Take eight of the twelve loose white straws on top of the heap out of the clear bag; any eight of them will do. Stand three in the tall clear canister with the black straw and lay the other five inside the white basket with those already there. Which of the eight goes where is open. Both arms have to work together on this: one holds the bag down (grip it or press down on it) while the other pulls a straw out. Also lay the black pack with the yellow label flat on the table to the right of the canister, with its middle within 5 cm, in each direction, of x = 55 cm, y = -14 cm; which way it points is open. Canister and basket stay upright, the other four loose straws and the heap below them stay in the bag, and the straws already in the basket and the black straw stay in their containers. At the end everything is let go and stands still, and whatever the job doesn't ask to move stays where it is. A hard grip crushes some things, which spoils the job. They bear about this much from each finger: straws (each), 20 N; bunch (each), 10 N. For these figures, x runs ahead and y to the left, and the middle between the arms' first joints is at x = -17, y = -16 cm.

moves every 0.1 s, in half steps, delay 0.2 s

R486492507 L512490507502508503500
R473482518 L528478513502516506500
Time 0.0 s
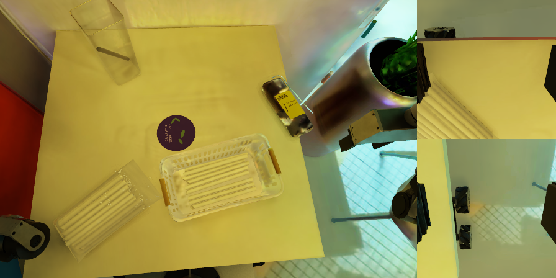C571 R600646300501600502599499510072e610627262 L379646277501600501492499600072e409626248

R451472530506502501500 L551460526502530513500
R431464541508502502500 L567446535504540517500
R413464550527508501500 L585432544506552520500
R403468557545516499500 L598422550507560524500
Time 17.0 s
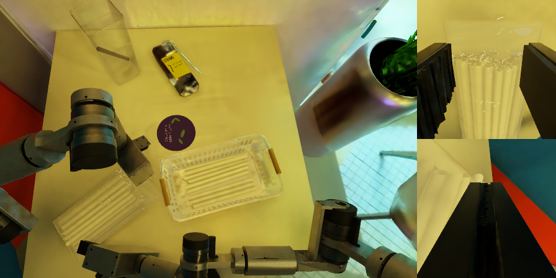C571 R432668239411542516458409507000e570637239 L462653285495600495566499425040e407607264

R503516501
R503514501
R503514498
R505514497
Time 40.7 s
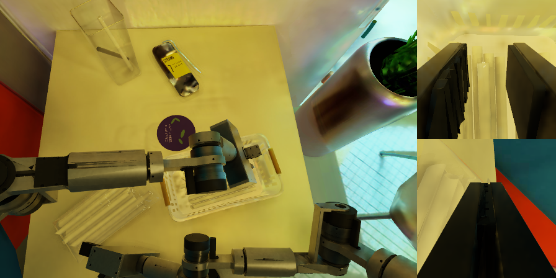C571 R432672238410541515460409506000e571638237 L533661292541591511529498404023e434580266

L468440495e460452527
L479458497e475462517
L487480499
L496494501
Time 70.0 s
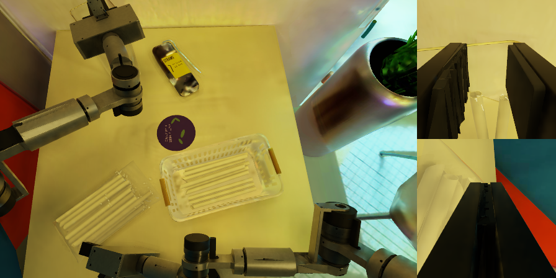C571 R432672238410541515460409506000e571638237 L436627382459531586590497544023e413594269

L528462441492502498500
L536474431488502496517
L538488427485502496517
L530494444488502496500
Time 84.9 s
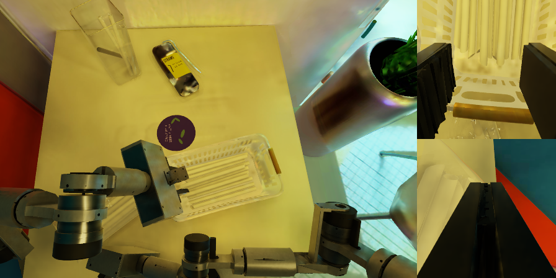C571 R432672238410541515460409506000e571638237 L481650276529594517545502411040e405620251

L392518493490466507500e486550435
L416516489492472506500e490534449
L451510492495484503500e493520468
L482506495498494501500e497508488
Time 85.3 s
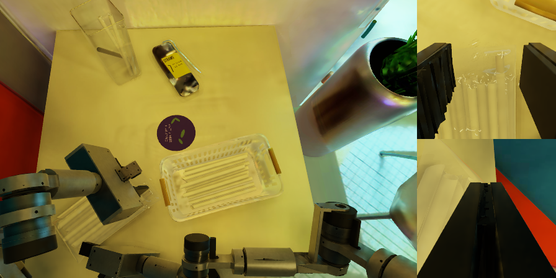C571 R432672238410541515460409506000e571638237 L461653275521596518563500422040e402629241

hold
hold
hold
hold
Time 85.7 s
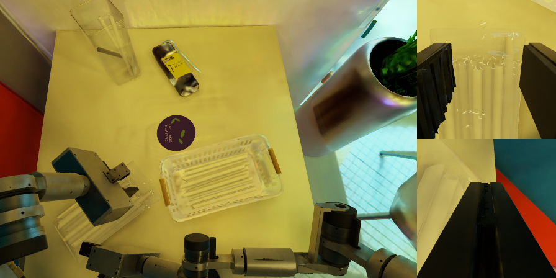C571 R432672238410541515460409506000e571638237 L459653275520596517565500424040e401632237

L507516500501500497481
L515530497504500495481
L523554492506500494494e454512478
L529572490508500490500e442512471
L522576490507500493500
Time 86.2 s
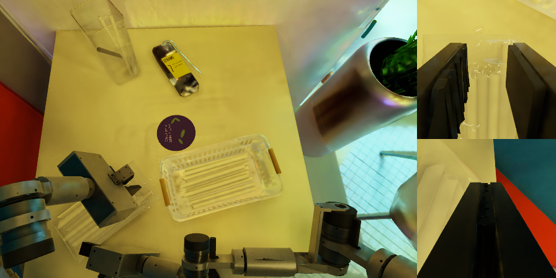C571 R432672238410541515460409506000e571638237 L464659274525595520565499424022e398633233

L522570490506500494500
L512552492
L501538494e476498499
L499520498e483494511
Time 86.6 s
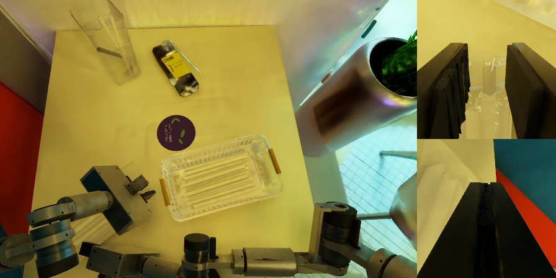C571 R432672238410541515460409506000e571638237 L468673272530592524565499424022e390636228

L496506501
hold
hold
L500508500
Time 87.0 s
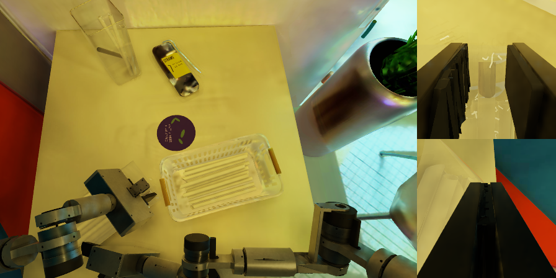C571 R432672238410541515460409506000e571638237 L468675272529593524565499424022e387635227

L500518500
L499518498
L499514498
L499508498e489494509
Le492494513
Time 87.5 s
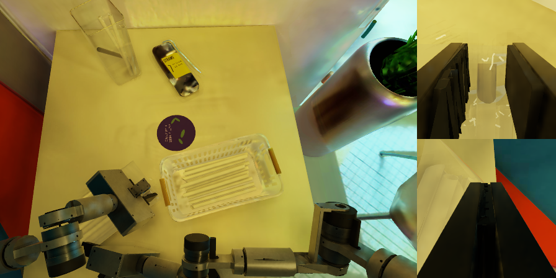C571 R432672238410541515460409506000e571638237 L468678273530592524565499424022e387636227

L499500503501500502488
L498500501500500500488
hold
hold
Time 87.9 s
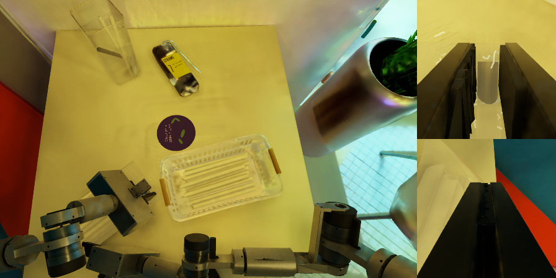C571 R432672238410541515460409506000e571638237 L468679273529593524565499424012e386635228

hold
hold
L506492508503498498500
L508484516505494497500
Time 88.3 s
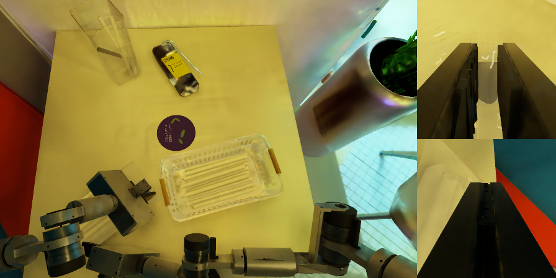C571 R432672238410541515460409506000e571638237 L468679273529593524565499424011e386635228

L509480528506488494500
L511476538506486491500
L507476550507480493500e504492521
L504478560507474493500e507490524
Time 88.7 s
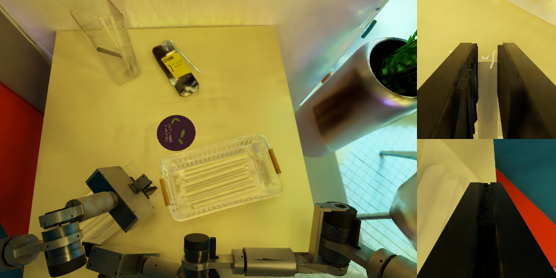C571 R432672238410541515460409506000e571638237 L469675278531590530570500429011e387635229

L505478569510472493500
L502476575512468492500
L507474575512466492500
L508472574512466492500e522484533
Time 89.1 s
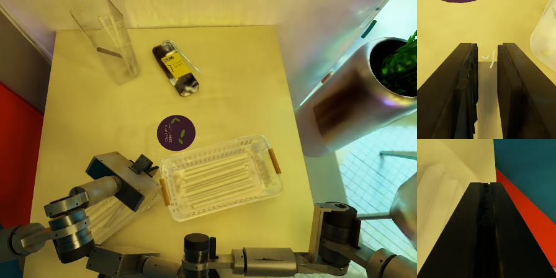C571 R432672238410541515460409506000e571638237 L470670294526585545586500449011e391633234

L508476555511476495500e510480537
L505482540511484498500
L503492519506492498500
L502498503
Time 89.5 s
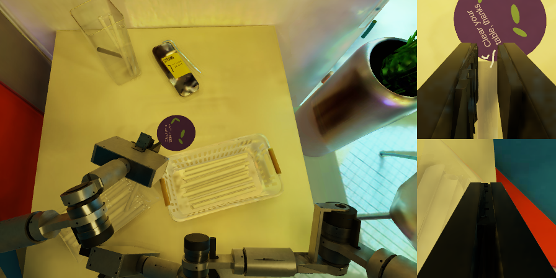C571 R432672238410541515460409506000e571638237 L471666305521581554593500465011e394631238

hold
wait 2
L500484500496500501500
L500468500492500503500
L503438501491502504500
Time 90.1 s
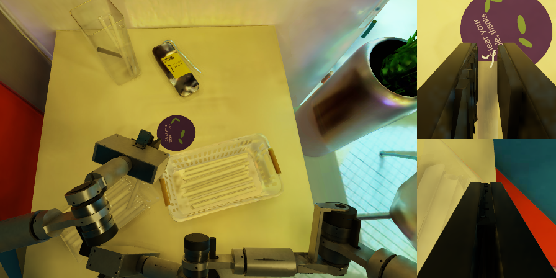C571 R432672238410541515460409506000e571638237 L471664305520582553594500465011e397629242

L504416499486502504500e525446574
L540414492489514502500e530436578
L569422485496528501500
L596452475501538497500
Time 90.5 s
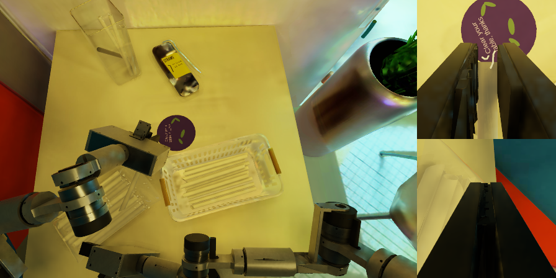C571 R432672238410541515460409506000e571638237 L474650304520587546592499461011e402623250

L608476471504544495500
L610486467506546494500e520462530
L610486467506544494500e521454534
L604486472508542497500
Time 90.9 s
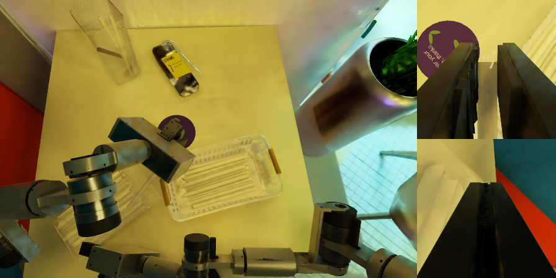C571 R432672238410541515460409506000e571638237 L497643297537585537575496434011e410615257

L607484470507544496500
L609488466506544494500e539452522
L609490468506544494500e540444524
L587522478505536497500
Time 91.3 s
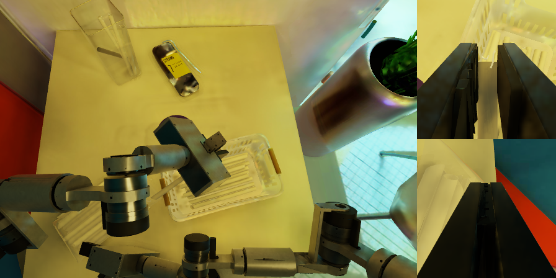C571 R432672238410541515460409506000e571638237 L521640290552581526549497413011e417607261

L572552481505528497500
L536582486502514499500
L508594494e493512493
L498594497e490506499
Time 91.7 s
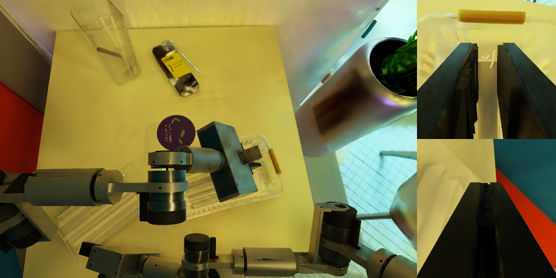C571 R432672238410541515460409506000e571638237 L536652286559579517530499405011e422604261

L495584503
L497562499
L497544499
L500522500e501494504
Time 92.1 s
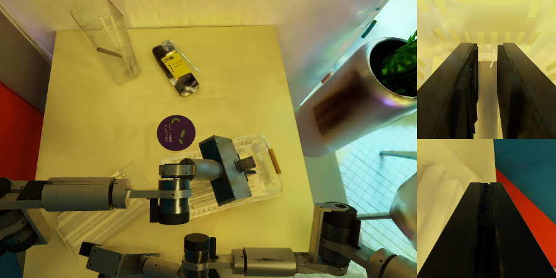C571 R432672238410541515460409506000e571638237 L535666286558579518531499405011e421606260

L499506498e499488510
hold
hold
hold
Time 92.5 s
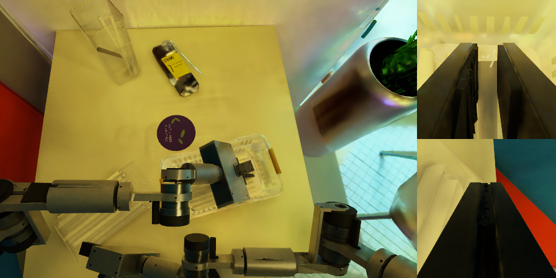C571 R432672238410541515460409506000e571638237 L536669285558579517530499405011e422607259

hold
L500500500500502500512
L500500500500502500512
hold
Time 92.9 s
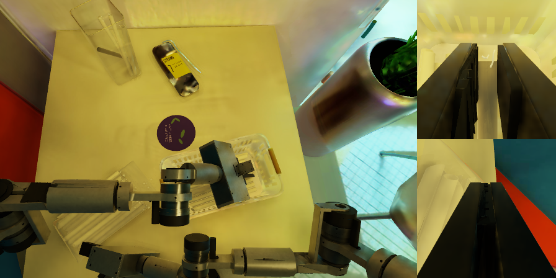C571 R432672238410541515460409506000e571638237 L535669285558579517530499404020e421607259

hold
hold
hold
L497484499
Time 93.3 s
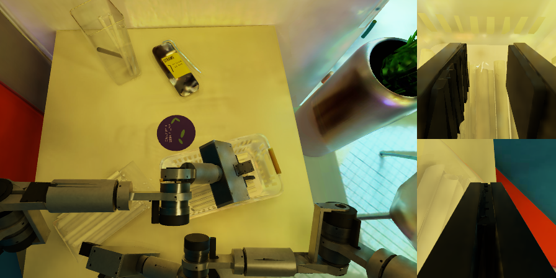C571 R432672238410541515460409506000e571638237 L535669285558579517529499404023e421606260

L496470498
L491444497
L483426497e480456535
L472424494502500499517e468456538
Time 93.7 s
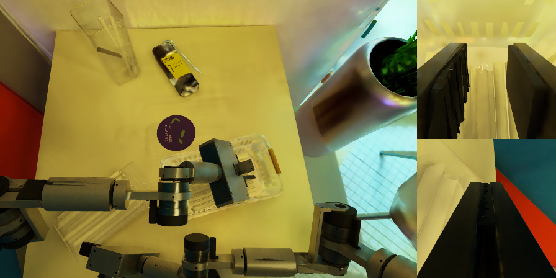C571 R432672238410541515460409506000e571638237 L534663285558580517529499404023e419604262

L458430492503500501517
L466450492
L478466496
L489484498
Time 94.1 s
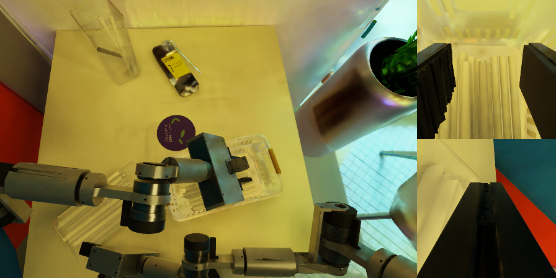C571 R432672238410541515460409506000e571638237 L528648283559579517529500404040e414598267

L497496499
hold
hold
L496500498e499502498
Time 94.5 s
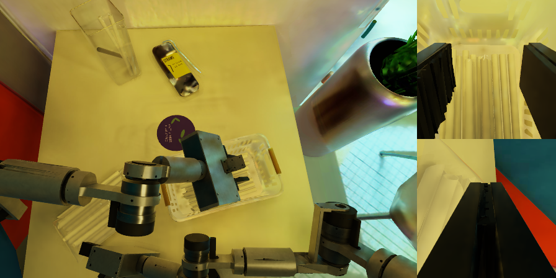C571 R432672238410541515460409506000e571638237 L526647283558579518529500404040e411598268

L487500494499500503500e497514495
L473502489499498506500e496528486
L461502488498496508500e491540479
L447500485497494509500e488550472
L433498489497490509500e484558465
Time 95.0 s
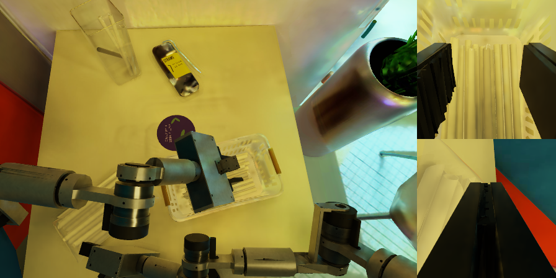C571 R432672238410541515460409506000e571638237 L520647282554582519531501405040e410603265

L416500496496486512500e481564457
L402502500494484513500e481564450
L389506502493480512500e481564446
L377512500490476514500e478562442
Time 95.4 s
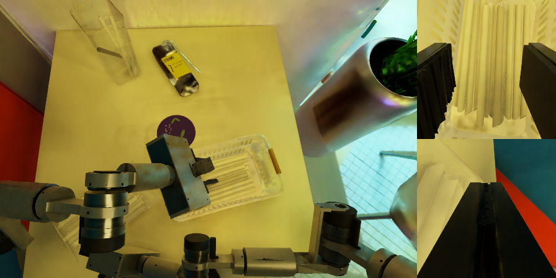C571 R432672238410541515460409506000e571638237 L502647281544587521540503408040e407614257

L372516496488476515500e483554442
L375518492487476513500e483548442
L382522485487476513500e486542447
L399520481486480512500e489532455
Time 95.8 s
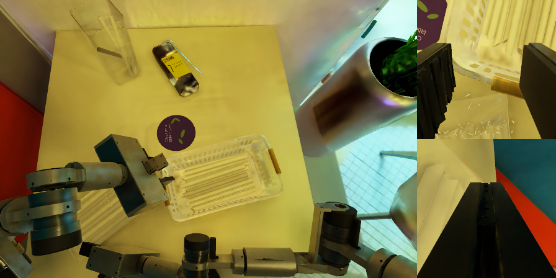C571 R432672238410541515460409506000e571638237 L474650281529593521556502417040e403625246

L423516482488484508500e493522464
L456510488493490504500e496514479
L484504494e499504491
hold
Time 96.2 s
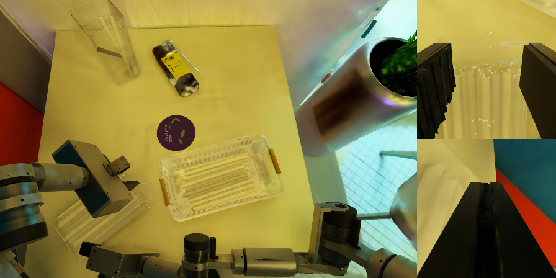C571 R432672238410541515460409506000e571638237 L457653278520596517565500424040e401631239

hold
hold
hold
L503516501500500500479
L505534504500500500479
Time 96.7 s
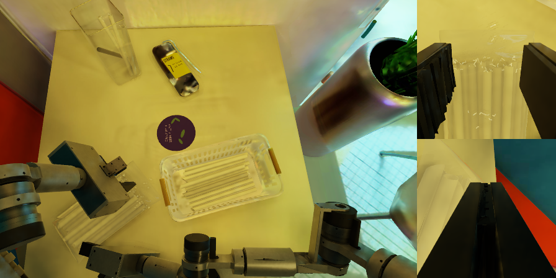C571 R432672238410541515460409506000e571638237 L457653278520596517565500424040e400632238

L506558506500500500493e458504494
L507574507e449502496
L502580506
L504578507
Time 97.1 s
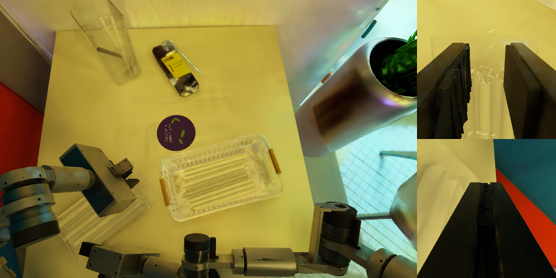C571 R432672238410541515460409506000e571638237 L459664279522596517565499424020e396633235

L497558499
L491540494e471496500
L490526492e468494507
L484518491
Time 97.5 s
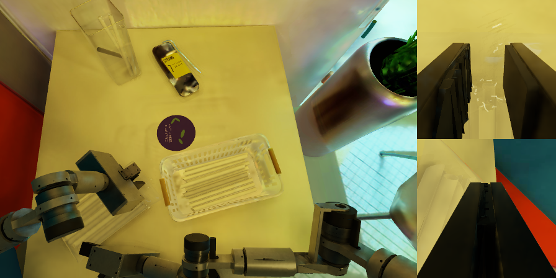C571 R432672238410541515460409506000e571638237 L460676279521596517565499424020e390634232

L493508493
hold
hold
hold
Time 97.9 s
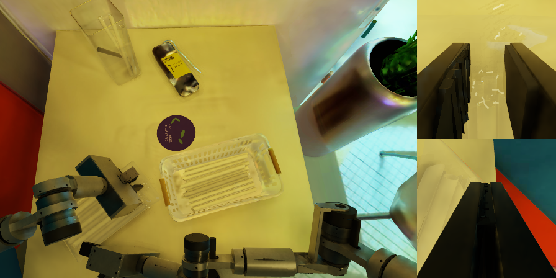C571 R432672238410541515460409506000e571638237 L458679278521596517565499424020e386634232

L495500496
L490500492
L488500489
L488500489
L488500489e482496502
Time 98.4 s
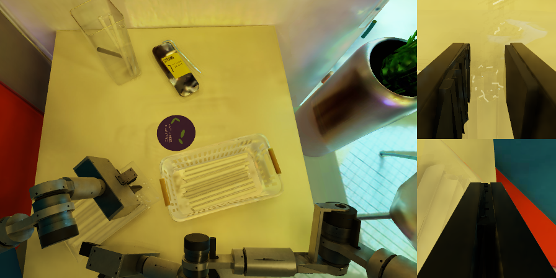C571 R432672238410541515460409506000e571638237 L457678277521596517565499424020e385634231

L488500489e482496502
L492504496
L497510499
L500508500
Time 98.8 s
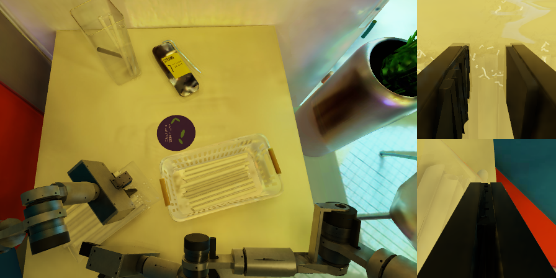C571 R432672238410541515460409506000e571638237 L454678275521596517565499424020e382634230

hold
L499500498498500501490
L499500498500500500490
hold
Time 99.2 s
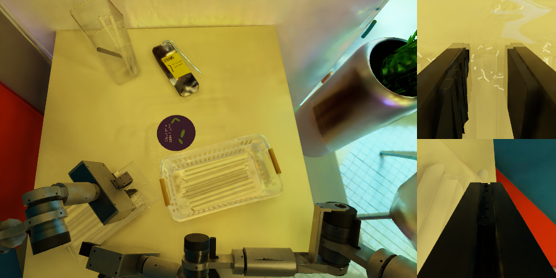C571 R432672238410541515460409506000e571638237 L454679275521596517565499424013e382634230

hold
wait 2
L504496507
L511492512
L520490523503498498500
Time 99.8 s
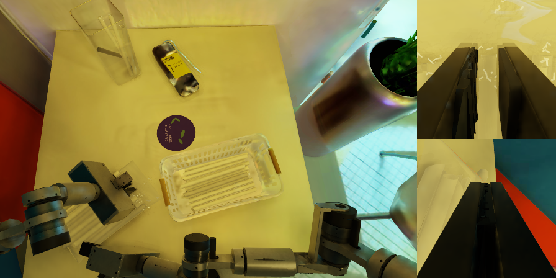C571 R432672238410541515460409506000e571638237 L454679275521596517565499424011e382634230

L527488530504496495500
L533488538504494495500
L538486547504494495500
L543484551506494494500e520480542
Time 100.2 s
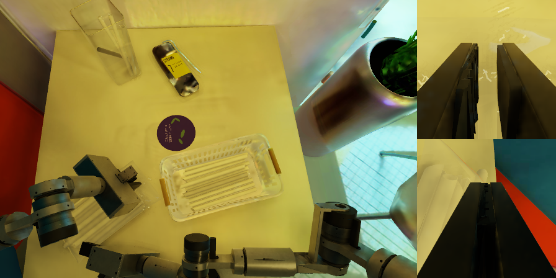C571 R432672238410541515460409506000e571638237 L459678281522596519567499426011e386632234

L547482555507494493500e520476544
L548480562508494494500
L553478565510492493500
L554478563509492492500
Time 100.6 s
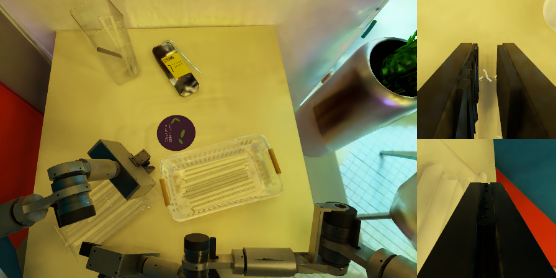C571 R432672238410541515460409506000e571638237 L469674293525593525571499429011e391628242

L552478559509494492500e528470542
L540482546507496496500e516470538
L525488531506498498500
L514494514
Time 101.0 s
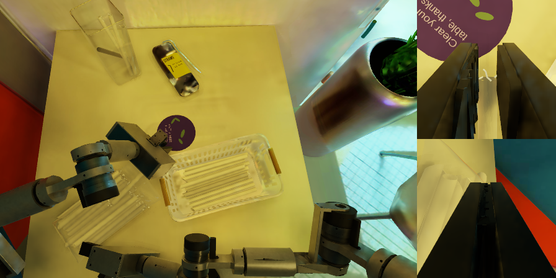C571 R432672238410541515460409506000e571638237 L479670305529590532574500433011e397625248

L504498502
hold
hold
L503482501498498501500
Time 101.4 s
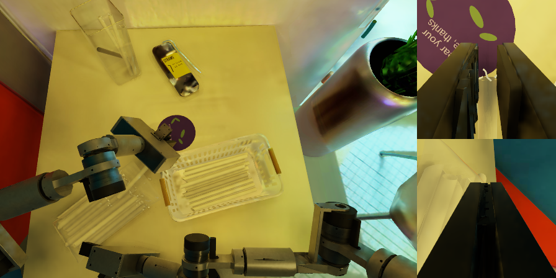C571 R432672238410541515460409506000e571638237 L481670307530590533574500433011e399622251

L504464502497500502500
L512434504495502503500
L515412504493500504500e527438559
L548406499495508503500e541426562
L570412494498518504500
